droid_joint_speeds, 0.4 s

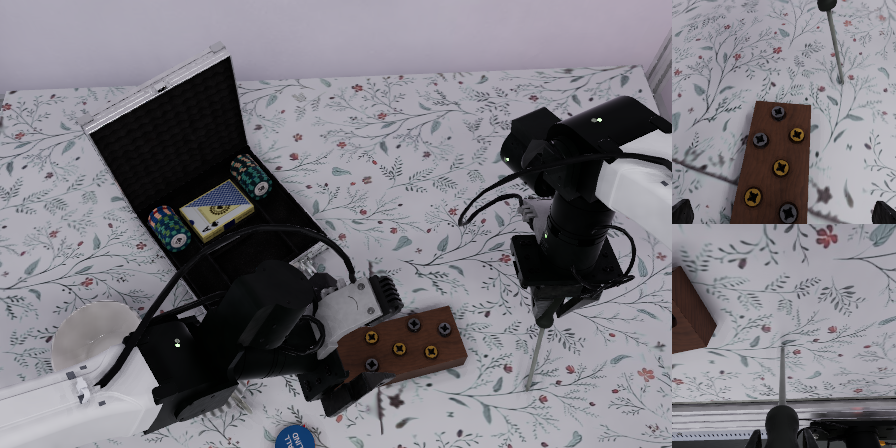R joints 24 112 99 -91 -7 24, 279 -253 143, -26 0 -97, -1 -100 0, 23. L joints -57 106 69 -1 12 9, 252 -46 135, 25 -76 -60, -95 -31 0, 93. Camera 17 -18 811, 50 1 -87, -3 -100 -2

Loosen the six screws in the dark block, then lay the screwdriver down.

[-0.06, 0.22, -0.02, 0.44, 0.08, -0.03, 0.79, -0.13, 0.26, 0.41, -0.43, -0.25, -0.22, 0.11]
